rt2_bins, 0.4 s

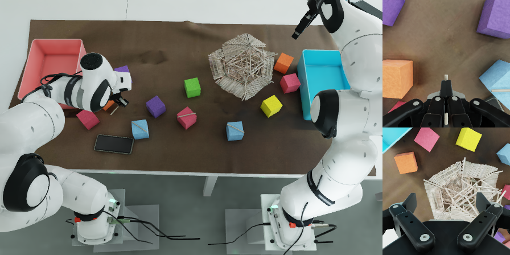R 595 -383 338, -10 22 -97, -79 58 21, 88. L 390 319 119, 10 -3 -99, -59 -81 -4, 3. Camera -175 9 1197, 39 0 -92, 3 -100 1

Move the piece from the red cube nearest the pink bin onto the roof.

0 128 128 128 128 128 128 0 134 83 136 128 117 95 255
